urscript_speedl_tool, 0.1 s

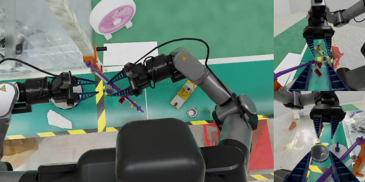R -92 844 153, -90 28 -33, -31 13 94, 44. L -154 826 152, 95 27 14, 19 -17 -97, 33. Camera 1147, 0 99 17, 100 0 0

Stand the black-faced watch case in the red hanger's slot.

speedl(in_tool([0.000, 0.000, 0.000, 0.00, 0.00, 0.00]), a=5) # right
rq_move(255) # right
speedl(in_tool([-0.004, -0.002, -0.003, 0.00, 0.00, 0.00]), a=5) # left
rq_move(169) # left
